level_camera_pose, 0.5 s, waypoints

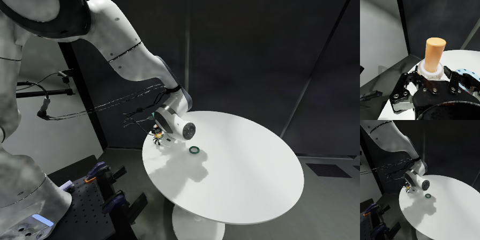R -134 411 649, -49 42 77, 85 1 53, 81. Camera 513, -1 49 87, 100 2 0
R466603412451542577585501553081

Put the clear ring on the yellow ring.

R467606413452542577585500553068
